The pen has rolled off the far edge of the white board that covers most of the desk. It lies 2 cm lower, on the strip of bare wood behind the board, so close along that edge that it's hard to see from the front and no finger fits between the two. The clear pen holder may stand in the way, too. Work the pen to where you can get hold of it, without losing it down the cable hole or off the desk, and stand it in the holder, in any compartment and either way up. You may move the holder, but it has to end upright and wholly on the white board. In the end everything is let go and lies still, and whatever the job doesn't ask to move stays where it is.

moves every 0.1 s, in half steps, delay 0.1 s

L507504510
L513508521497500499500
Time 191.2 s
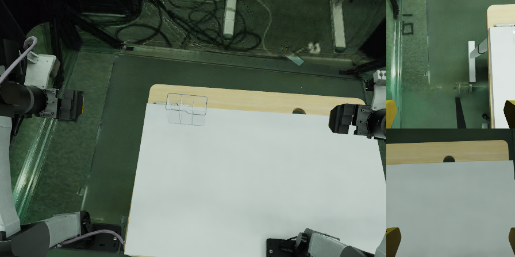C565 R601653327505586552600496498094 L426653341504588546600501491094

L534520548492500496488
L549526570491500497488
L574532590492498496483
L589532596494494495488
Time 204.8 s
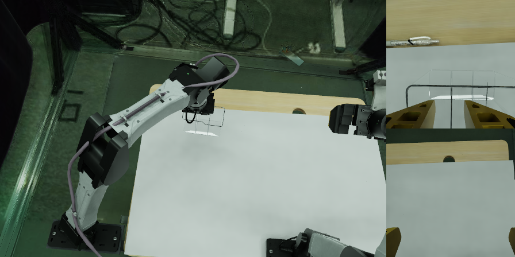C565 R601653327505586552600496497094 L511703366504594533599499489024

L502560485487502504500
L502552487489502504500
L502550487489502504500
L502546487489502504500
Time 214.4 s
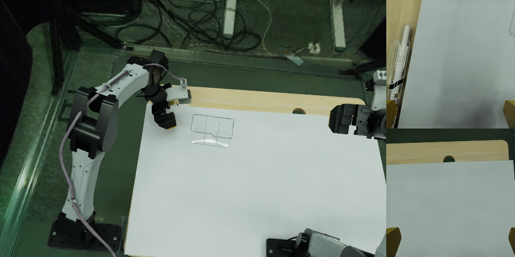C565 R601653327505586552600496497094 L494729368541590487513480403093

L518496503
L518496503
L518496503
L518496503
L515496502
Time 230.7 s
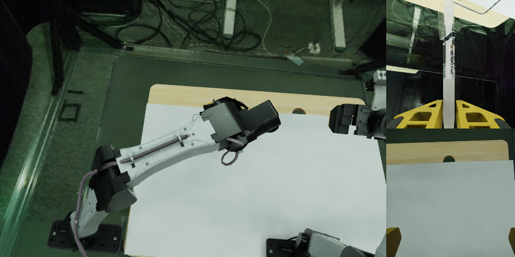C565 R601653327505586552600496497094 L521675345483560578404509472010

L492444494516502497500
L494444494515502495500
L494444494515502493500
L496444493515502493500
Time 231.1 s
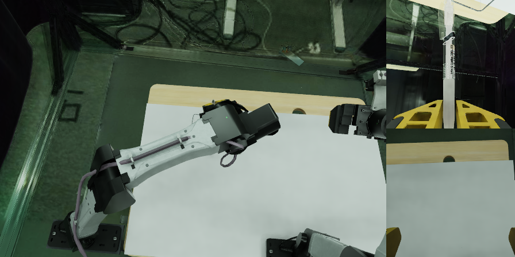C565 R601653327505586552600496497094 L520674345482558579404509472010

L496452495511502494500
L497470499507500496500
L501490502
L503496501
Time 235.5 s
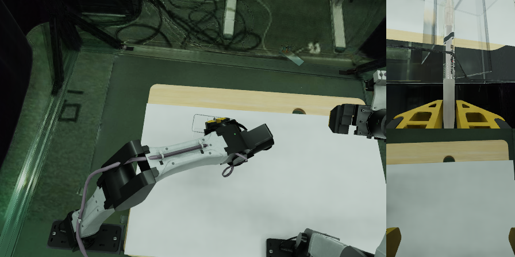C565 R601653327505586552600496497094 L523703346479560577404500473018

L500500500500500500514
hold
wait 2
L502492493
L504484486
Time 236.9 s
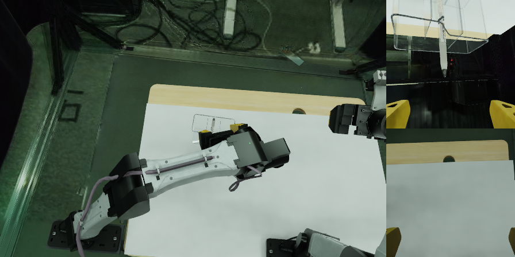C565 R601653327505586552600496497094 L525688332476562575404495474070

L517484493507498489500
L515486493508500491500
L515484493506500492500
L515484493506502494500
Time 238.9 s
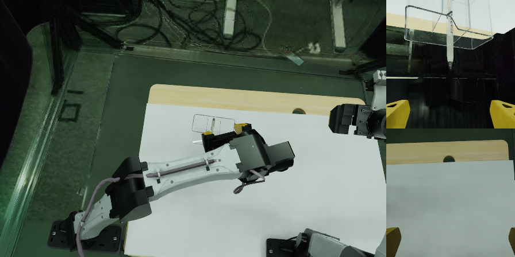C565 R601653327505586552600496497094 L527686332478560577404500473070

hold
hold
hold
hold
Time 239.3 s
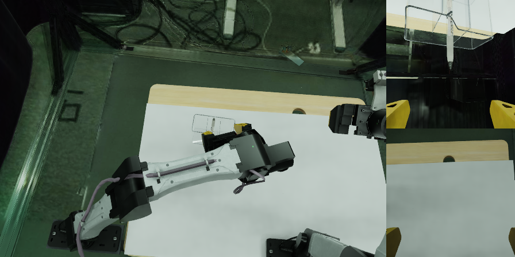C565 R601653327505586552600496497094 L527686332478560577404500473070

done
